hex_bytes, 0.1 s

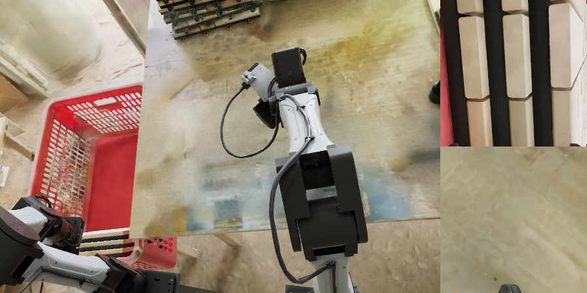R -90 754 459, -44 78 46, 73 1 68, 0. L -667 894 178, -29 95 -5, 0 5 100, 50. Camera 857, -24 88 42, 96 26 0

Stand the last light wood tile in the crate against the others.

800800800800800800FFF85F89B7DD7318317907DF
